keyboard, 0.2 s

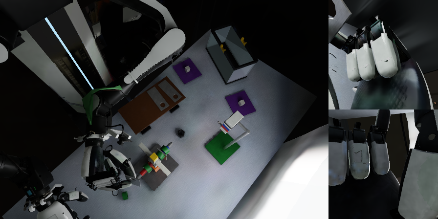R -269 783 -59, 75 63 19, -24 0 97, 44, tips 39 102 69, 40 34 75, 23 74 8, 39 72 -5, 53 72 -17. L -94 622 24, 63 65 -42, -40 -20 -90, 1, tips 32 -87 67, 31 -58 69, 19 -74 9, 32 -73 -5, 47 -73 -20. Camera 857, 0 93 36, 100 0 0

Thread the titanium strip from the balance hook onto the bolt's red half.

R> z4 L> a14 f22 s5 i1 e5 j2 x1
